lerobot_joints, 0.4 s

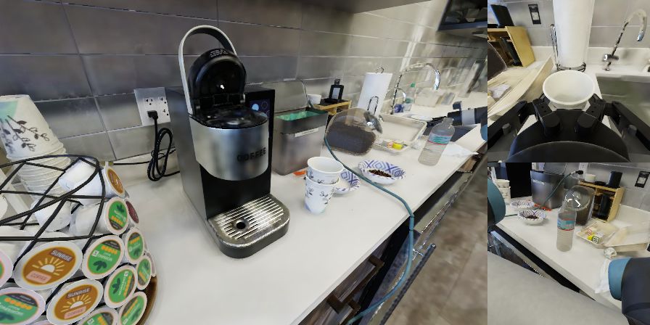R joints -250 -10 18 -123 -27 -61, 663 -763 79, 90 13 -41, 14 -99 -1, 79. Camera 343 615 397, 73 -49 -47, -56 -83 0
{"j1.pos": -249.5, "j2.pos": -10.0, "j3.pos": 17.6, "j4.pos": -123.5, "j5.pos": -27.0, "j6.pos": -61.0, "grip.pos": 93}

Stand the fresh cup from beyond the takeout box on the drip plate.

{"j1.pos": -249.4, "j2.pos": -10.2, "j3.pos": 17.8, "j4.pos": -123.6, "j5.pos": -27.2, "j6.pos": -61.0, "grip.pos": 93}
